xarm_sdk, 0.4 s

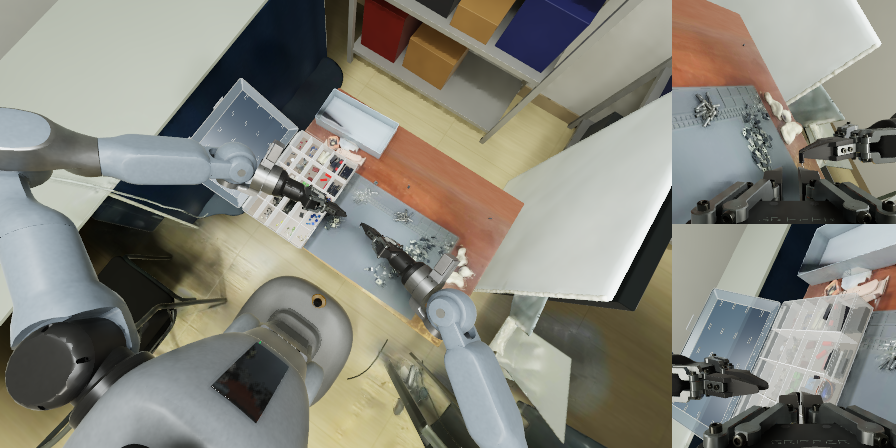R 439 1 159, 24 87 -42, 40 -49 -78, 4. L 433 66 165, 22 -91 -36, -46 -42 78, 13. Camera 297 -17 896, 14 11 -98, 58 -82 -1
right.set_servo_cartesian([439.5, 0.8, 159.0, -118.7, -27.9, -0.8])
right.set_gripper_position(30)
left.set_servo_cartesian([433.0, 65.8, 164.8, 114.7, -30.3, 0.4])
left.set_gripper_position(105)

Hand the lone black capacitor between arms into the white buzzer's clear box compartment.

right.set_servo_cartesian([442.1, 11.0, 153.0, -115.3, -30.0, 0.1])
right.set_gripper_position(0)
left.set_servo_cartesian([432.9, 60.9, 162.4, 114.7, -30.2, 0.4])
left.set_gripper_position(100)
